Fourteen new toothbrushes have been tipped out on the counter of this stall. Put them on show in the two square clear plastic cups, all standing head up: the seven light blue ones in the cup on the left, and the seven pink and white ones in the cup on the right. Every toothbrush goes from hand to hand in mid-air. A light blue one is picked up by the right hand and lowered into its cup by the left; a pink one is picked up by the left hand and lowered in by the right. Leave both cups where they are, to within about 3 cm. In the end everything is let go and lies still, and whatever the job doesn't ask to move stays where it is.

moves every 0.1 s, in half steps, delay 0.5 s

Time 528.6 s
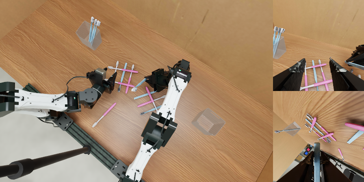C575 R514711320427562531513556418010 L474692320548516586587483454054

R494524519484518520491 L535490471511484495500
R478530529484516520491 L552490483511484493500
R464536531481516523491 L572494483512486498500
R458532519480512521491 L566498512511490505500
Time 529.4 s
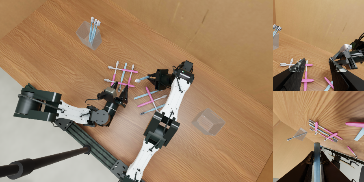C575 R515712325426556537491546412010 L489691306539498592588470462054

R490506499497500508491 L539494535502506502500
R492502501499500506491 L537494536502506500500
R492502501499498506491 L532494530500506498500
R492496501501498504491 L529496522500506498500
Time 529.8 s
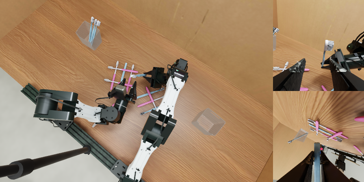C575 R511715327425555537487542410010 L496691313533496594590473467054

R494490503 L527494521499506496500
R497486504506498501491 L525494519499506496500
R497486506506498501491 L518496514
R497484504 L515496510
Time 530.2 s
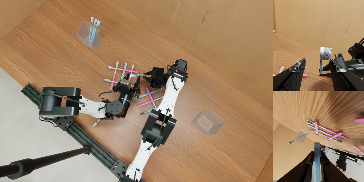C575 R511715327425555536486540410010 L500691319534496594591475466054

R497482506506498499491 L513496506
R499482506506498499491 L508500503
R499482506506498499491 L504504499500502500500
R499482506508498499491 L502506500
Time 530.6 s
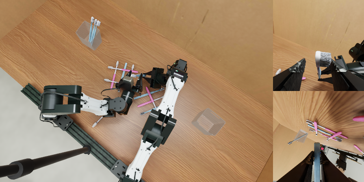C575 R511715326425555536486539409010 L502691321535495594590475465054

R499482508508498499491 L502504500
R497482506506498499491 L502504500
R497482506506498499491 L502504500
R497482506506498499491 L502504500
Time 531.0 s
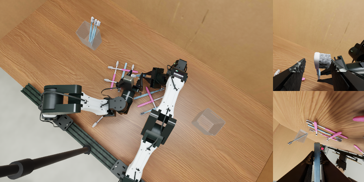C575 R511715326425555536486539409010 L503691321535495593590475465054

R499482506506498499491 L504502499
R499482506506498499491 L502504500
R499484506508498499491
R499486506506498499491
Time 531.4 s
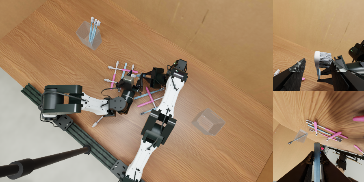C575 R511715326425555536486539409010 L503691321535495593590475465054

R497486504
R499486504
R499486504506498499491
R499486506506500499491
R499486504506500499491
R498486502
R496486502
R496486501
R496486501
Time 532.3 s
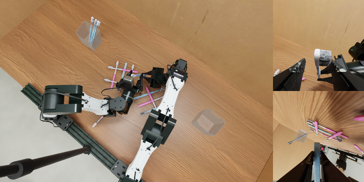C575 R510715326425555536486540409010 L503691321536495593590475464054

R496488501
R496488501
R496488501
R496488501
R496488501
R496488501
R496488501
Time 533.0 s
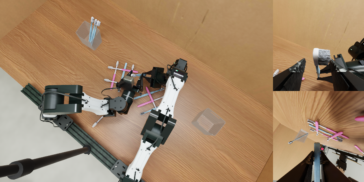C575 R511714327425555537486541410010 L503691321536495593590475464054

R498490500
R498492498
hold
hold
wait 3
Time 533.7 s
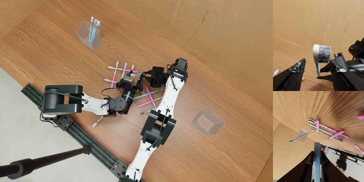C575 R510713327425555537486542410010 L503692321536495593590475464054

hold
hold
hold
hold
hold
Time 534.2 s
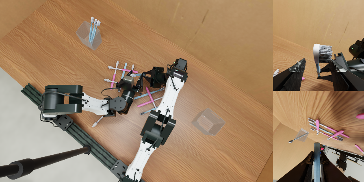C575 R510713327425555537486541410010 L503692321536495593590475464054

hold
L500500500498500500460
L500500500498500500460
L500494502500500498468
L500490502499500496486
L496492502
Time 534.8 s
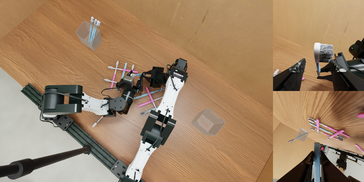C575 R510713327425555537486542410010 L503692321536495593590475464054

L497492504
L497492504
L497492504
R502500500500500500521 L497490504
